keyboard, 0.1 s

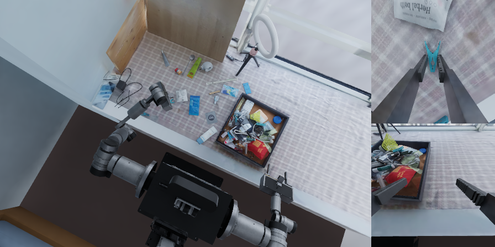R 507 1273 1, 34 62 71, 90 0 -44, 92. L -106 1390 431, 18 98 7, 35 0 -94, 18. Camera 1408, 0 98 20, 100 0 0

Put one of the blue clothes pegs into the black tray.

L> d4 r13 s1 x14
